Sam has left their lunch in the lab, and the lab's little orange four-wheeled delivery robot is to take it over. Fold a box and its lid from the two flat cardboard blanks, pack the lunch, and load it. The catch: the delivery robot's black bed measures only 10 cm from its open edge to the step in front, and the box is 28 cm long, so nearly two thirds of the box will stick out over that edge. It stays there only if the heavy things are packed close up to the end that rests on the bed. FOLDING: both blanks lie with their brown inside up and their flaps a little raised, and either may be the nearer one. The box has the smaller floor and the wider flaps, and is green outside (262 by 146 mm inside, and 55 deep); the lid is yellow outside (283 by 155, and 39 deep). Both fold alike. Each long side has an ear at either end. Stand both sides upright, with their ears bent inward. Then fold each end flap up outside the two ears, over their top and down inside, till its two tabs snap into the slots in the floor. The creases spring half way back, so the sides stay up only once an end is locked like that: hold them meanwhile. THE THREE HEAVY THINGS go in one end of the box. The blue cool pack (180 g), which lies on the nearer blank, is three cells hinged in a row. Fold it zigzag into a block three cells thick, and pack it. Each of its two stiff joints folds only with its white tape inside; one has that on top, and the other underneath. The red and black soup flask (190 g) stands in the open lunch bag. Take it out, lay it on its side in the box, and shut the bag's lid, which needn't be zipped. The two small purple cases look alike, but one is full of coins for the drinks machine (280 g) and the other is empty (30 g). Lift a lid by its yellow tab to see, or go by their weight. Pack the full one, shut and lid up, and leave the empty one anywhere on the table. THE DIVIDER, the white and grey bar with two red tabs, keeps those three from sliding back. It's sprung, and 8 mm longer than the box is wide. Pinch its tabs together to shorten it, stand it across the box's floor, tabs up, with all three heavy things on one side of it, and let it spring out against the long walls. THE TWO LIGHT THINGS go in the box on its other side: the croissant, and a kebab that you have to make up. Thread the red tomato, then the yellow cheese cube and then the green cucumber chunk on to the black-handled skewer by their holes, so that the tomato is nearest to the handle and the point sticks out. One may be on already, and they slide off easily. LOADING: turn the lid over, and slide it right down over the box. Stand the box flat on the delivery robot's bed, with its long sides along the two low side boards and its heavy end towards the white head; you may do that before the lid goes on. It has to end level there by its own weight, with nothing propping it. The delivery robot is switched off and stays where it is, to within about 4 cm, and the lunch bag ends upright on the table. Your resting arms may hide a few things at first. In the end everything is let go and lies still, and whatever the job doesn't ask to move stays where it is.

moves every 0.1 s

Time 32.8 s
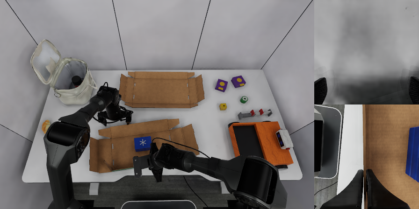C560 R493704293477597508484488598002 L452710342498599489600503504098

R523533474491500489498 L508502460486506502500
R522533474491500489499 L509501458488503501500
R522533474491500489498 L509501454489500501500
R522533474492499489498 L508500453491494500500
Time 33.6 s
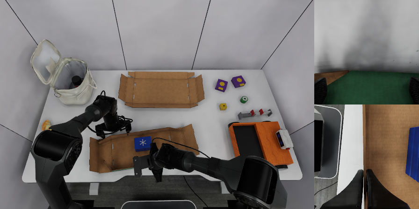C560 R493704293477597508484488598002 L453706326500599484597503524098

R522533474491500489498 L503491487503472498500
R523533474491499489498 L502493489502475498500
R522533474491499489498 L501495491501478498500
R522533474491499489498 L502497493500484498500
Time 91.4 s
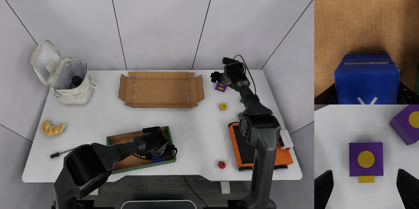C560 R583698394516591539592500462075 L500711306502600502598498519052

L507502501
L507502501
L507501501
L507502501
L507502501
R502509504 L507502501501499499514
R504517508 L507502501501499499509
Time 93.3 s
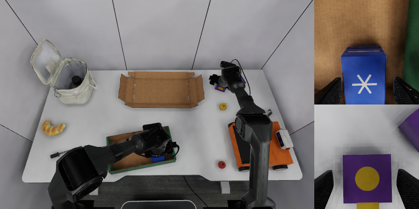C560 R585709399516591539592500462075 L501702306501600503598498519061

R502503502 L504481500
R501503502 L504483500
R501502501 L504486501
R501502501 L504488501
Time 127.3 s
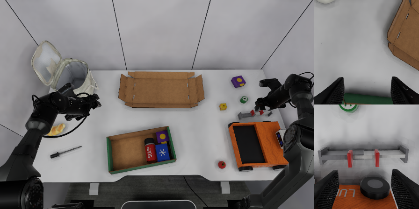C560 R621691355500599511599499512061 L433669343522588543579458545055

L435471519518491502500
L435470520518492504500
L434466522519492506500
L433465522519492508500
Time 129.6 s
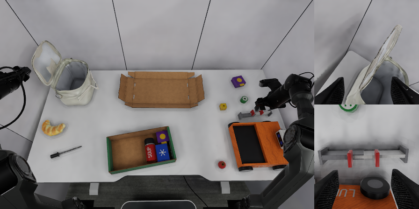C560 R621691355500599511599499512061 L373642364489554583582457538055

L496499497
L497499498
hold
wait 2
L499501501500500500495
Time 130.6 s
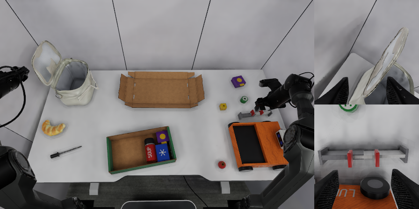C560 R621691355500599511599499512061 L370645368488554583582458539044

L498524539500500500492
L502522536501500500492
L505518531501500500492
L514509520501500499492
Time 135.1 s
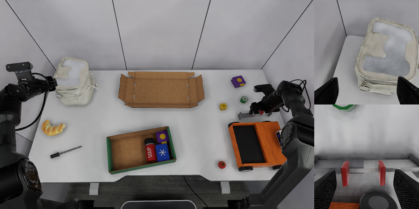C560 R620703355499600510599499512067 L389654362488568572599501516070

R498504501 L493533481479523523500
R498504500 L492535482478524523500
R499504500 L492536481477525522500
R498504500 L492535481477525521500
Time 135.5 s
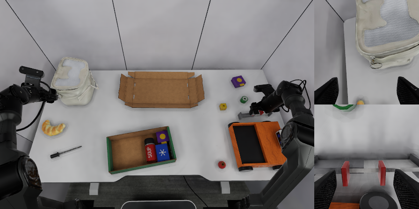C560 R620703355499600510599499512067 L387663356486580559595526486070

R499503501 L493534482477526520500
R499503501 L493533483476526519500
R499503501 L494532483476527518500
R499503500 L495531483475528517500
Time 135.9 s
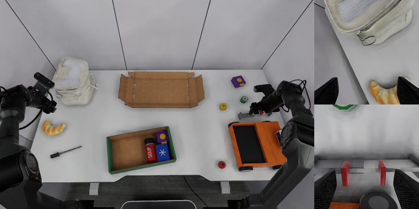C560 R620703355499600510599499512067 L385671351483588545582538457070

R499503500 L495531483475529516500
R499503500 L494531482474529515500
R498503500 L494531482473530514500
R499503500 L494530481473530513500
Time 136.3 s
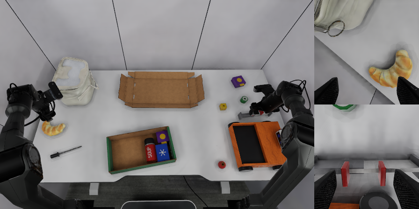C560 R620703355499599510599499512067 L383681345479594525553533422070

R499502501 L495530481472530512500
R499502501 L494530481471530511500
R499502500 L494530481470530510500
R499502500 L494529480469531510500
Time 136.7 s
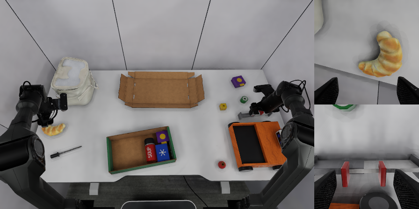C560 R620703355499599510599499512067 L382689341472596507520513403070

R499502501 L494529479468531509500
R499502500 L493528479467531508500
R499502500 L494520484476520505500
R499502500 L496511489486510502500
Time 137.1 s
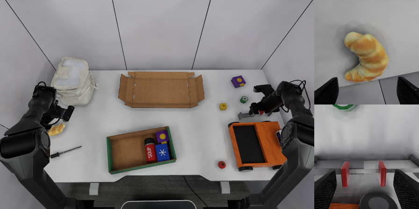C560 R620703355499599510599499512067 L380697336464593490490486401070

R499502500 L498505494493503501500
R498502500 L499503495495501500500
L499503495495500500500
L499503495496500500500
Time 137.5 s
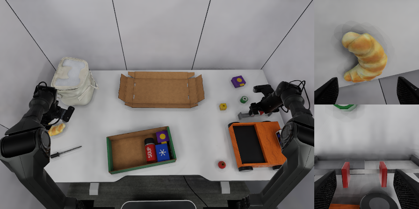C560 R620704355499599510599499513067 L380697336464593490489485402070

L499503495496500500500
L499504495496500500500
L499504495496500500500
L499504495496500500500
L500504495496500499500
L500504495496500499500
L500503495496500500500
L500503495496500500500
L500503495496499499500
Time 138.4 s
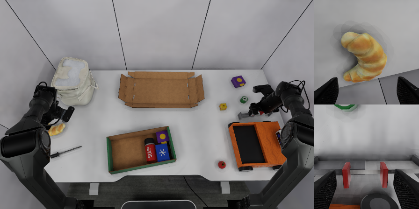C560 R620704355499599510599499513067 L380697336463592489489484402070

L500503496496499499500
L499503496497500500500
L500503496497500500500
L500503496
L500503496
L500503496
L500503496
L500502496
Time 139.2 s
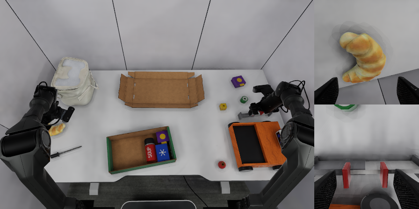C560 R620704355499599510599499513067 L380697335463592488489483402070

L500502497
hold
hold
R500500500500499501460
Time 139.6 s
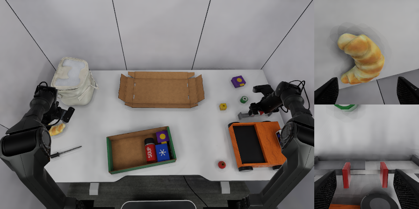C560 R620704356499599510599499513061 L380697335463592487489482402070

R500500500500499500460
R501500500500499500460
R502499500500500500465
R501500500500500500470
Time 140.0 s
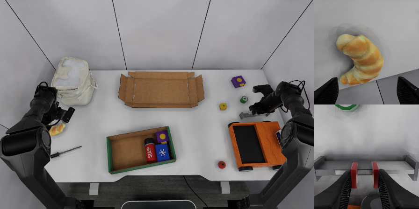C560 R620704356499599510599500513031 L380698334464592486489481402070

R501500500500500500470
R501499500500500500470
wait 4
R498484499
R495469498
R482454494502500500490
R468443490504500499490
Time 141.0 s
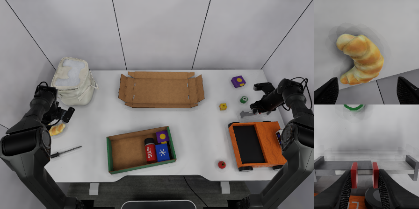C560 R617696355499599511599500514031 L380698334464592486489481402070

R458442487505499499490
R453448483504498499490
R450459480502494500490
R448466479501491500490
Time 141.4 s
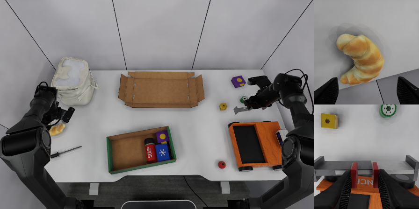C560 R601680351499599517598498518031 L380698334464592486489481402070

R444477477499485499490
R440484476498481499490
R438491475498476499490
R437494475498474499490
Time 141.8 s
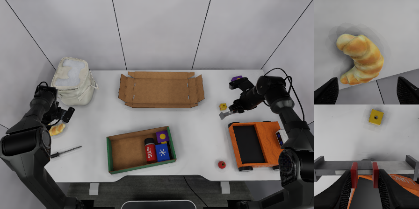C560 R581676344495599515592499539031 L380698334464592486489481402070

R438495476499471499490
R437496476499470499490
R436496476500469499490
R436496475500469499490
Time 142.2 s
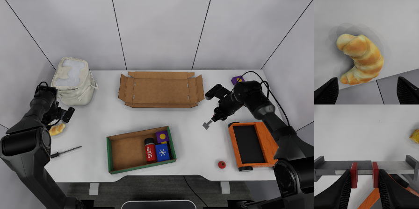C560 R560676337492599512574498568031 L380698334464592486489481402070

R436496475500469500490
R436496476501469500490
R436496476501469500490
R436496477502470500490
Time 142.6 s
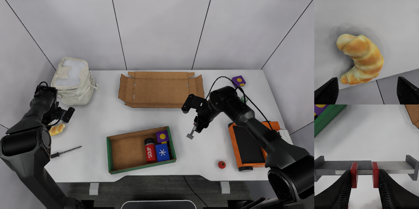C560 R538676329488599509546497589031 L380698334464592486489481402070

R436496478502470501490
R436497479502471501490
R436497479503471501490
R435497479504472502490
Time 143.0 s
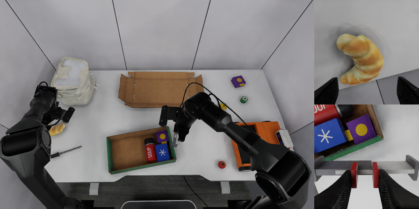C560 R517676322484598507514495599031 L380698334464592486489481402070

R436498479504474502490
R436499480504476503490
R438505480502480502490
R439511481501483501490
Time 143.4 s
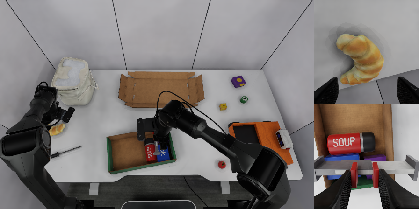C560 R496678315481598505488493599031 L380698334464592486489481402070

R442521482499490498490
R445529483497495496490
R466521489498499496490
R486510495499500497490
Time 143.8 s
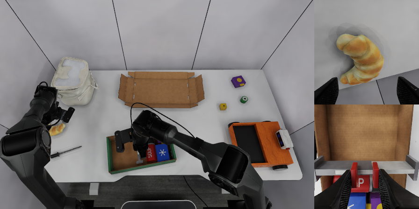C560 R479687309483598501480496598031 L380698334464592486489481402070

R498499499
R501493503
R502494503
R502495503
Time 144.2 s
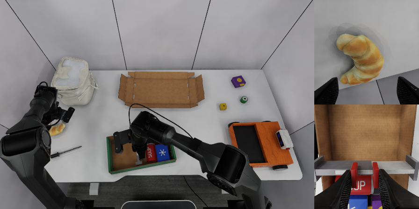C560 R479687308483599501480496598031 L380698334464592486489481402070

R502495503
R502495503
R502495503
R502495503
R502496502
R502497502
R502497503
R502497503
R502497502
R502497502
R502496502
R502497502
R502497503
R502497502
R502497502
R502496503
R502496502
R502497502
R502497503
R503508504499501496490
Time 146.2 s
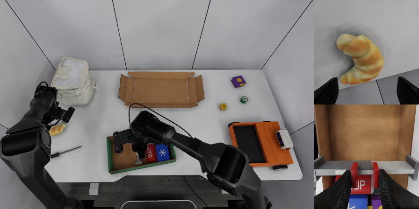C560 R479687309483599501480496598031 L380698334464592486489481402070

R504519505497501493490
R504527504497501493490
R504530504498501495490
R503528504
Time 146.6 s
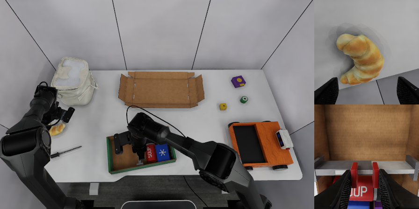C560 R480695308490599497480501598031 L380698334464592486489481402070

R502527504
R504522505
R506517505
R510510506
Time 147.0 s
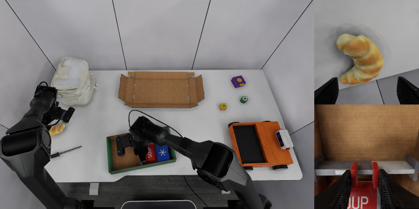C560 R481703309491599496481502598031 L380698334464592486489481402070

R513505506
R514501506
R515500506
R514500505
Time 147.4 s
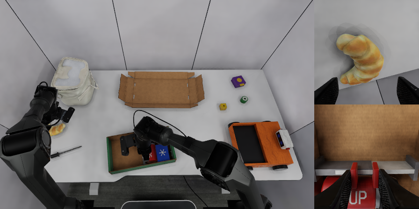C560 R484703310490599497481501598031 L380698334464592486489481402070

R513501504
R513501504
R514501504
R513501504
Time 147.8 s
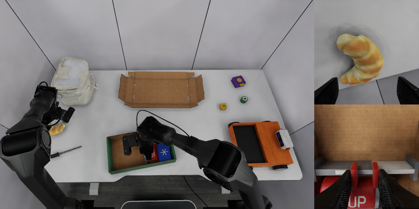C560 R486703310489599498481500598031 L380698334464592486489481402070

R511501503
R509501502
R507501502
R507501502
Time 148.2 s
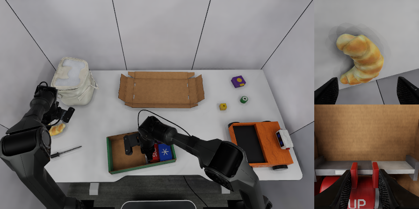C560 R487703310489599498481500598031 L380698334464592486489481402070

R507501502
R507501502
R507501502
R506501501
R504501501
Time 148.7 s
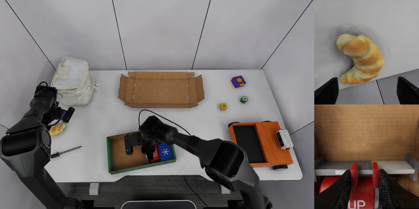C560 R487703311489599498481500598031 L380698334464592486489481402070

R503501501
R503500501
R503501501
R503501501
R503501501
R503500501
R503501501
R503501501
R503500501
R503501501
R503501501
R503500501
R503500501
R503500501
R503501501
R503501501
R502501501
R502500501
R502500501
R502500501500500500534 L497509498500503500500
R502500501500500500534 L494518496500506500500
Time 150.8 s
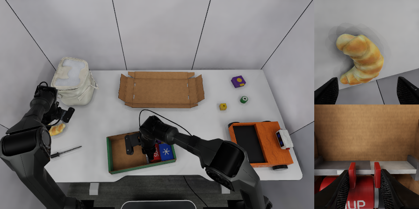C560 R488704311489599498481500598045 L380698334463592486487481403070

R501500501500500500529 L491526496500507500500
R498500498500500500509 L489529496500506499500
R495497497 L488528496500504499500
R494495497 L488527496
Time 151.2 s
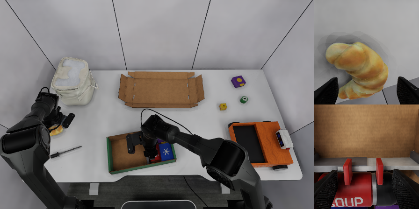C560 R489704312489599498481500598064 L377705333463592488482480404070

R495483496 L492519497
R495470496 L496511498
R505461495501501500500 L498505498
R516457493501503500500 L499503498
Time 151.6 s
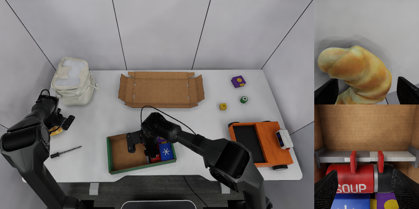C560 R491697311490599497481501598064 L376709333463592489480480404070

R536469489500507499500 L499503498
R553484486498511497500 L499503498
R563495484497515496500 L499503498
R563499485498517497500 L499503498
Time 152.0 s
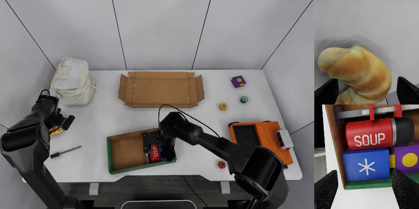C560 R510691306495600494493506600064 L376709333463592489480480404070

R561498487500519499500 L499503498
R560498489501520500500 L499502498
R560498489502522501500 L499501499
R560499489503523501500
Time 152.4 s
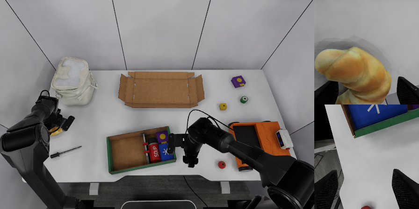C560 R533691301496600494516507599064 L376710333463592489480480404070

R560500490505526502500
R560500491506529503500
R559503491507530504500
R559505491508529504500
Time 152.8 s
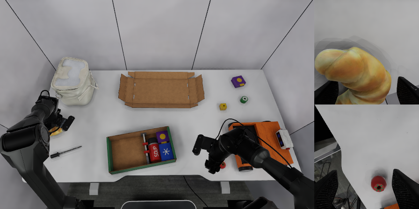C560 R555692296493600499546504589064 L376710333463592489480480404070

R556516492507521503500
R552525494506513502500
R532519499504504501500
R512509504504501501500
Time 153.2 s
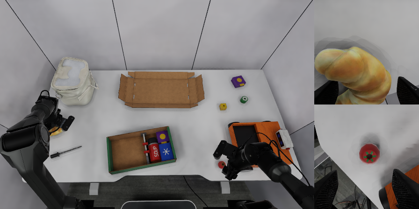C560 R571698292493600503559501581064 L376710333463592489480481404070

R499500507504500502500
R496498507503501502500
R496498506
R496498506
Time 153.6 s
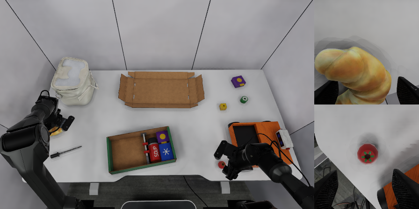C560 R572699293493600504559501581064 L376710333463592489480481404070

R496498506
R496498506
R496498505
R496498505
R497498505
R497498505
R497498505
R497498505
R497498505
R497498504
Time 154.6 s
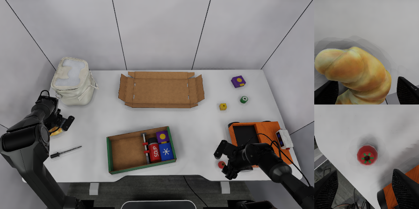C560 R572699293492600505559501581064 L376710333463592489480481404070

R497498503
R498499503
R499499503
R499499503
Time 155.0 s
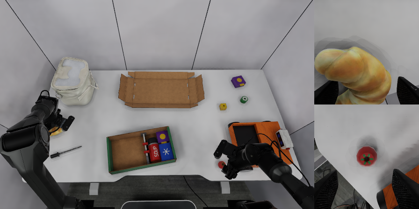C560 R571699293492599506559500580064 L376710333463592489480481404070

R499499502
R499499502
R499499502
R499499502
R499499502
R499499502 L500500500500500500495
L500500500500500500495
L500500500500500500494
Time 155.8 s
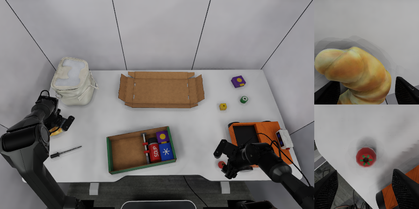C560 R571698294492599506559500581064 L376710333463592489480481404065

L500500500500500500494
L500500500500500500494
L500500500500500500494
L500500500500500500494
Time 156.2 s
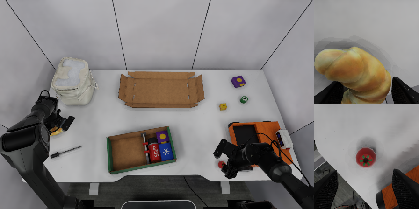C560 R571698294492599506559500581064 L376710333463592489480481404056

L500500500500500500494
L500500500500500500494
L500500500500500500494
L500500500500500500494
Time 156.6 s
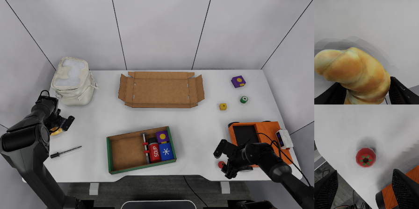C560 R571698294492599506559500581064 L376710333463592489480481404050

L500500500500500500495
L500500500500500500495
L500500500500500500507
hold
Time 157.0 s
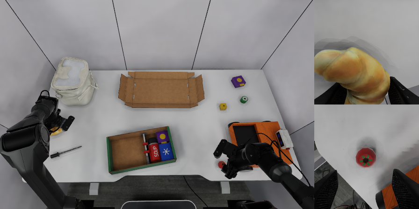C560 R571698294492599506559500581064 L376710333463592489480481404049

hold
hold
L503484498501500501500
L507468497503500501500
L521453493507500502500
